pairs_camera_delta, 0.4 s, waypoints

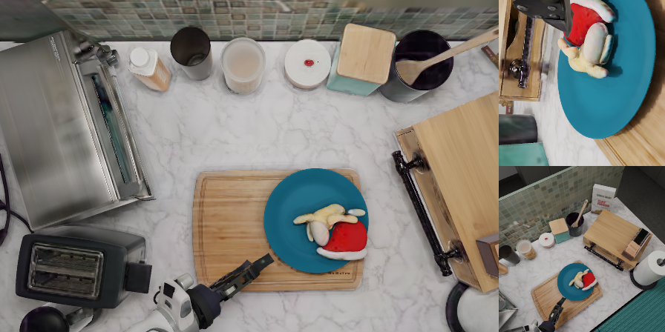R 27 209 937, 70 -42 58, -46 36 82, 87. Camera 1070, -1 -5 -100

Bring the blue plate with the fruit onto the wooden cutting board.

position x=+2 y=+1 z=-3 rotation rx=-0.3 ry=-0.3 rz=+0.0 grip=-1
